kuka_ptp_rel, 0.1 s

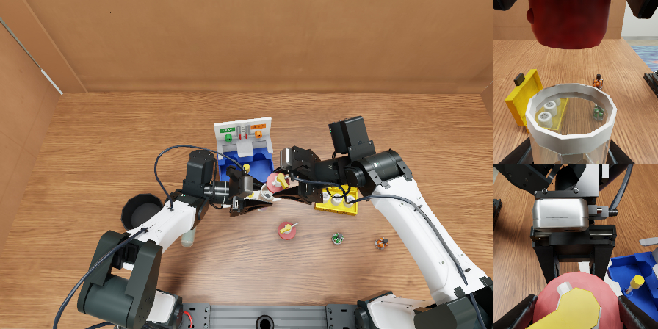R joints 21 82 76 -52 -50 -54, 269 -18 283, 6 83 -55, 100 -5 4, 52. L joints -16 89 40 16 72 34, 270 6 196, -1 -99 -17, -100 2 -3, 39. Camera -18 47 923, 46 1 -89, 1 -100 -1

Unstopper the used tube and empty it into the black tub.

R: PTP_REL {A1 -0.01, A2 0.06, A3 0.07, A4 0.00, A5 0.00, A6 -0.01}
R: GRIP(39.8)
L: PTP_REL {A1 0.02, A2 -0.02, A3 0.01, A4 -0.05, A5 -0.02, A6 0.05}
L: GRIP(28.7)
